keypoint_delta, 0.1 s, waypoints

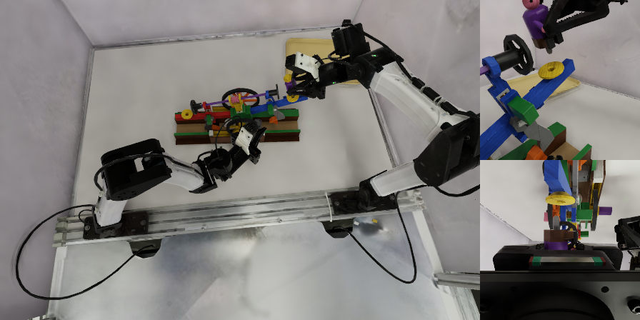R 140 644 476, -76 63 17, -13 11 -99, 39. L 60 726 370, 70 -5 71, 71 0 -71, 0. Camera 885, -1 93 36, 100 2 0

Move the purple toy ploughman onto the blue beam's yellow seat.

R497509498499503490500499502 L499500500502498500502498500
